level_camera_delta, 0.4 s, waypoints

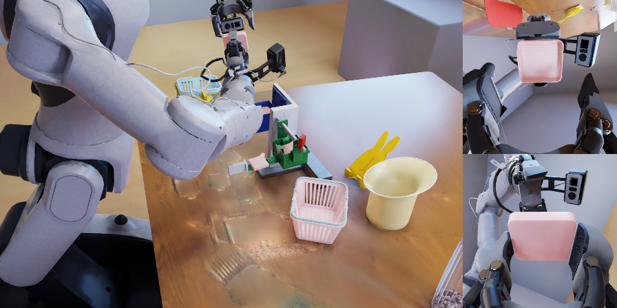R 12 463 1127, -2 -31 95, 16 94 31, 65. L 10 443 1173, 8 53 -85, 98 -18 -2, 84. Camera 822, 0 59 81, 100 0 0

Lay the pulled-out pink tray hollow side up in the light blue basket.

R500500500500500500481 L501522463500501501494
